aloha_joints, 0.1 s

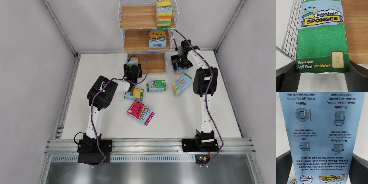R joints 4 142 125 -51 -3 -8, 535 -260 41, 36 7 -93, 19 -98 0, 86. L joints -32 126 73 31 -31 -11, 518 84 59, 94 3 -33, 3 -100 -2, 67. Camera -158 15 939, 49 3 -87, 0 -100 -4
[-0.556, 2.197, 1.267, 0.548, -0.545, -0.188, 0.78, 0.071, 2.475, 2.188, -0.891, -0.050, -0.133, 0.99]

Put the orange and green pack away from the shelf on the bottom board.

[-0.546, 2.239, 1.299, 0.577, -0.507, -0.175, 0.31, 0.067, 2.436, 2.129, -0.837, -0.050, -0.147, 1.00]
